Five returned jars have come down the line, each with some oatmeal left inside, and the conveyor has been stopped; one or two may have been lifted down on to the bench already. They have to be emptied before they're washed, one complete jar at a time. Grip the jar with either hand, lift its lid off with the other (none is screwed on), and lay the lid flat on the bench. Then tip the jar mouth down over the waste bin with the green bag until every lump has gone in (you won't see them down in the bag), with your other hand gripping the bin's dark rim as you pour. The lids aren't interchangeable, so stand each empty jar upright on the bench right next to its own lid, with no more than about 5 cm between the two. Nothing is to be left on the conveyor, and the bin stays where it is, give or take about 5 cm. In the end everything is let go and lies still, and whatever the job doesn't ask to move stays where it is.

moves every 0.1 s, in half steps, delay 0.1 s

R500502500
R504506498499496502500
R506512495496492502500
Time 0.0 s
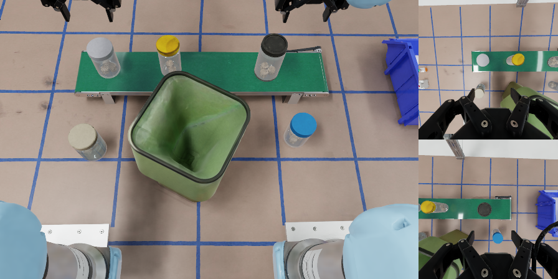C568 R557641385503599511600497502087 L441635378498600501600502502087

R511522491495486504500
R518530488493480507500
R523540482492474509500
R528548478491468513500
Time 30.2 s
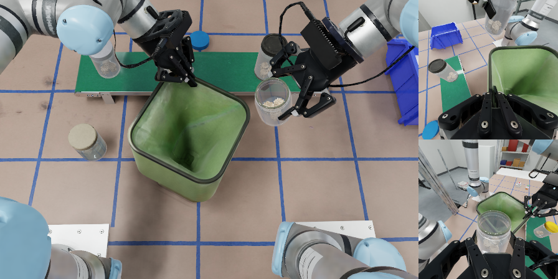C568 R532638329433568469457500590071 L497661356555579473456500410008

R293462437464478577490
R275458434459484581490
R279462439455492576490
R304472449458498561490
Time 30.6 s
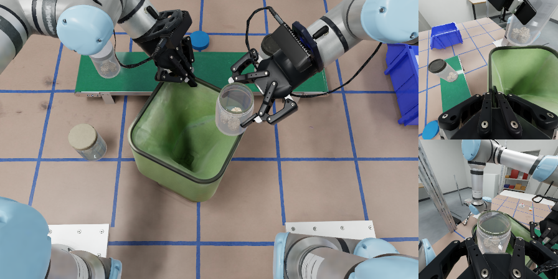C568 R509634322421541455449497586071 L497661356555579473456500410008

R350482464465502544490
R399492477476504527490
R440500488485502514490
R470502494493502507490
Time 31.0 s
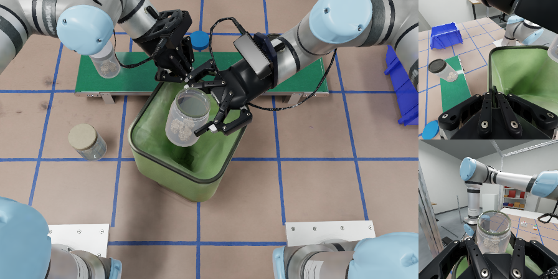C568 R490631317415517450449499586071 L497661356555579473456500410008

R485504497
R493504500
R497504501
hold
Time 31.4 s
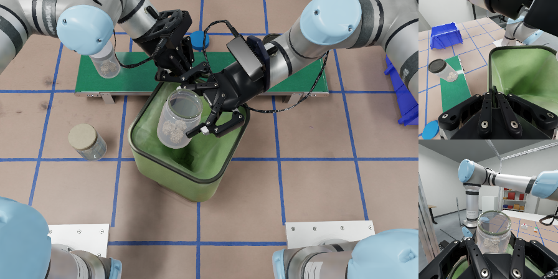C568 R487631316415514450450500586071 L497661356555579473456500410008

hold
hold
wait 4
R500500500462506478490
R500500500426512456490
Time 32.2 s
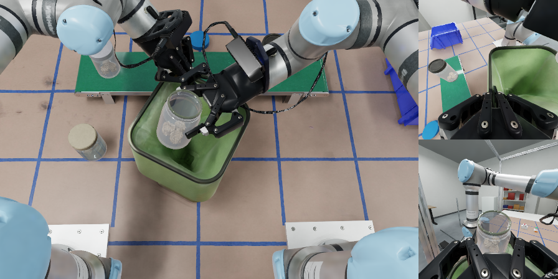C568 R487631316414514450450501586071 L497661356555579473456500410008

R500498500389518435490
R500498500367522422490
R500498500354524416490
R500498500349526412490
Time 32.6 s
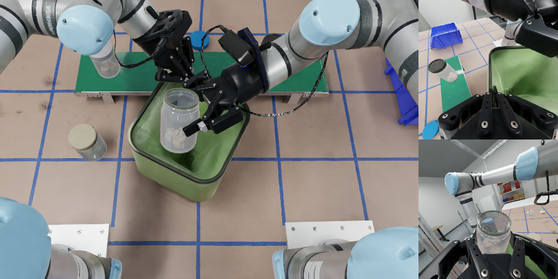C568 R487631316414514450460544580071 L497661356555579473456500410008

R500500500346526410490
R500500500344526409490
R500500500341526407490
R500498500338526404490
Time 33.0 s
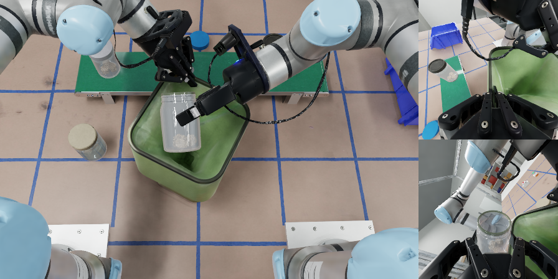C568 R487631316414514450491591540071 L497661356555579473456500410008

R500498500334526402490
R500498500331528400490
R500498500328528398490
R500498500324530395490
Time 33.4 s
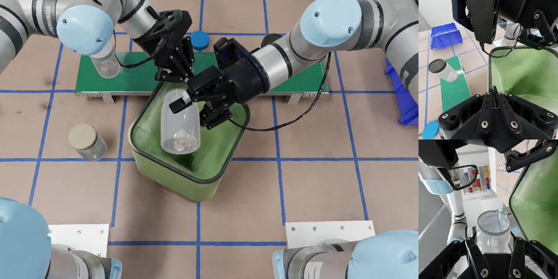C568 R487631316415514450526595482071 L497661356555579473456500410008

R498498499321530393490
R498498499315530391490
R498498499349526410490
R498498499381520430490
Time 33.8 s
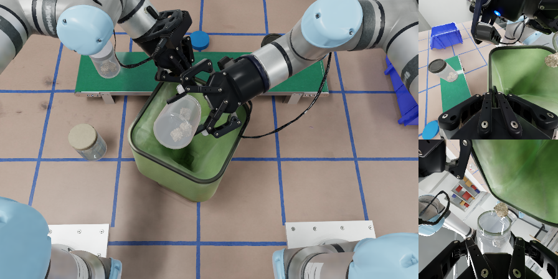C568 R487631316415514450549556433071 L497661356555579473456500410008

R498498499415514451490
R498500499447508468490
R498500499473504483490
R498500499486502493490
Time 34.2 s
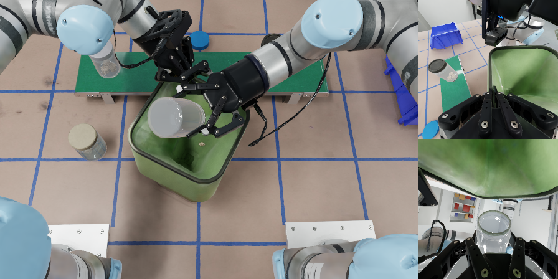C568 R487631316415514450552513416071 L497661356555579473456500410008

R498500499495500497490
hold
hold
hold
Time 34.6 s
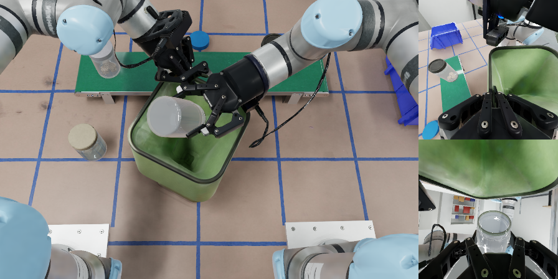C568 R487631316415514450552508415071 L497661356555579473456500410008

hold
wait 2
R505500506508502503490
R518502520528508509490
R537504538559516517490
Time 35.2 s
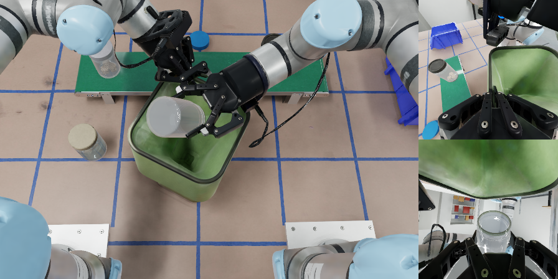C568 R487631316415515450552509415071 L497661356555579473456500410008

R558508560592522522490
R577508578624528525490
R591506590645530523490
R599504593657528516490
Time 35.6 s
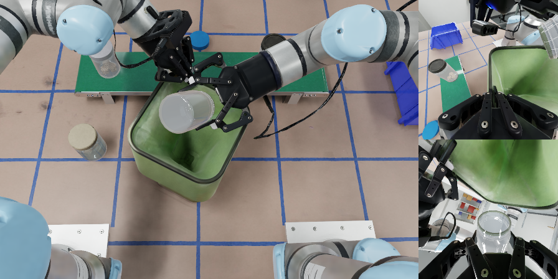C568 R493632323410522463543541420071 L497661356555579473456500410008

R599500588654526510490
R591498575637522503490
R572496557606518498490
R549498539570512497490
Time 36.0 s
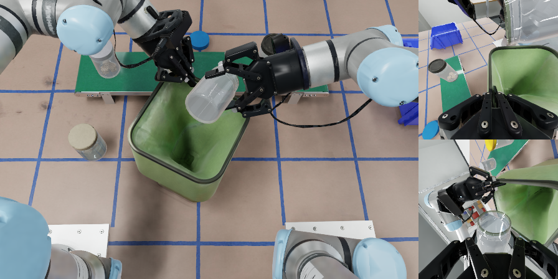C568 R504632333406532491533584456071 L497661356555579473456500410008

R528500522541508497490
R515500510521504498490
R507500505510502500490
R503500502
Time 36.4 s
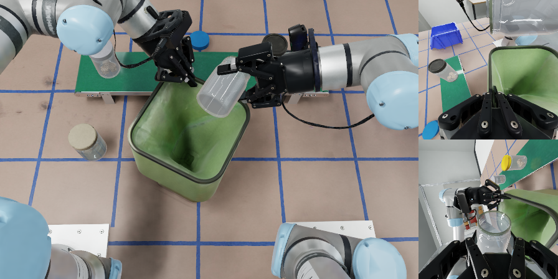C568 R508632337406534502532591475071 L497661356555579473456500410008

hold
hold
R502502504502500501490
R505502518507498500490
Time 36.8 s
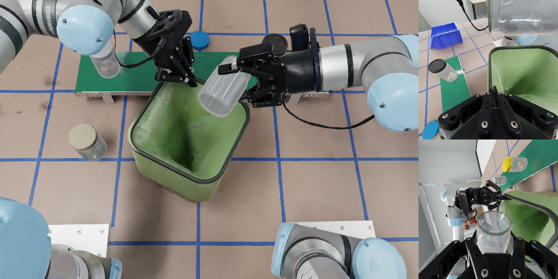C568 R509632337406534503532592477071 L497661356555579473456500410008

R507502539516494499490
R512504567527490497490
R518504597539484496490
R522512627551478494490
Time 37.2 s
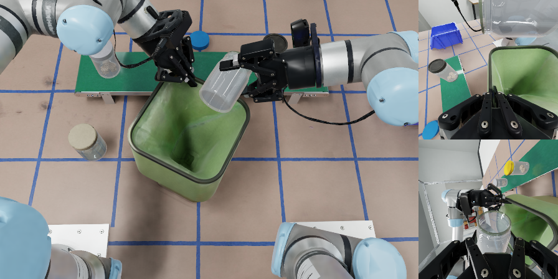C568 R510632341406534503533593483071 L497661356555579473456500410008

R525522654561474493490
R528538680569470492490
R529556700577466490490
R529576717585464490490
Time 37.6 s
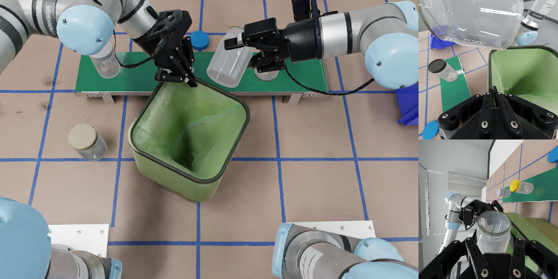C568 R513634358407536502536593509071 L497661356555579473456500410008

R529600729589462491490
R526624737593458492490
R518604681572468494490
R516624681572466494490
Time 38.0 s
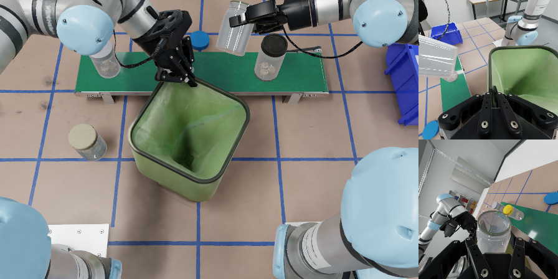C568 R517645385408538501535582546071 L497661356555579473456500410008

R512644679575466494490
R510670689581462493490
R507642648565470494490
R503658646568468493490
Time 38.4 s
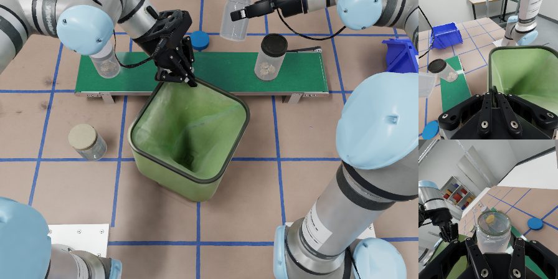C568 R519661407409540501528562573071 L497661356555579473456500410008

R501672639568466493490
R498692640572464494490
R497706634572464494490
R494706620569464495490
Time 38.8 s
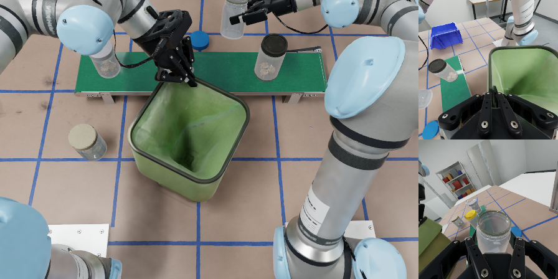C568 R519680424409542500518538591071 L497661356555579473456500410008

R493696602562468494490
R492674582554472496490
R491644562544478496490
R492608543531484497490
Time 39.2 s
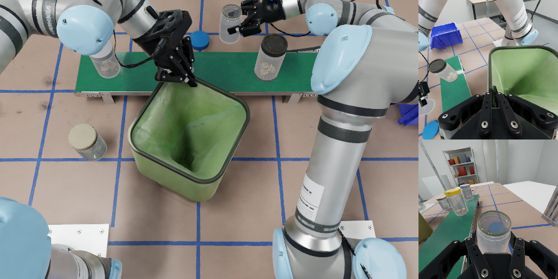C568 R519703437410544500506511599071 L497661356555579473456500410008

R493570527520488499490
R494542515511492498490
R494524508506496499490
R495512504
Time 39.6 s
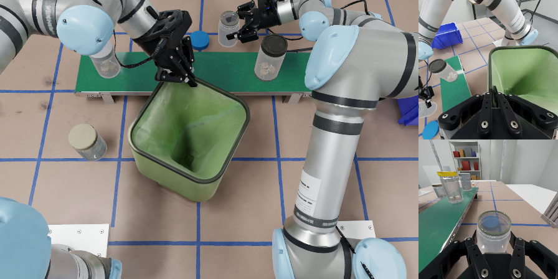C568 R519713441411545500500501600071 L497661356555579473456500410008

R494508501
R494506501
R496504499
R497502501
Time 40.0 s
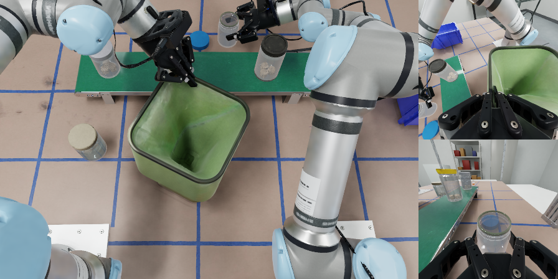C568 R518714441411545500500500600071 L497661356555579473456500410008

hold
hold
hold
R501498498500500500516 L502500501500500500540
R501498498500500500517 L502500501500500500540
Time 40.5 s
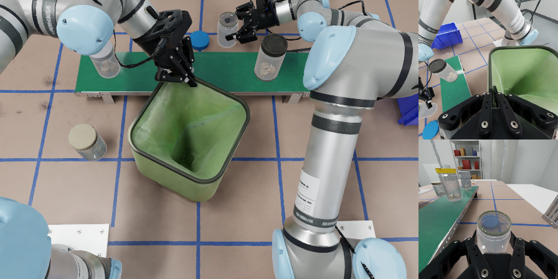C568 R518714442411545500500500600071 L497661356555579473456500410008

R503498499500500500516 L500498500500500500540
R503496499500500500516 L500496500500500500540
R510486500500500500516 L499486502500500500540
R517476500 L498476503500500500540
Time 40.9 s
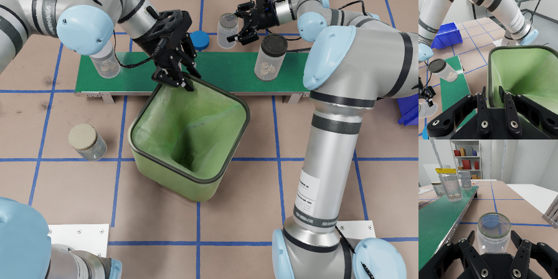C568 R518714441411545500500500600087 L497662356555579473456500410042

R524468500 L494468505500500500540
R529462501 L494462505500500500540
R530460502 L491460506500500500528
R532458503 L491458506500500500514
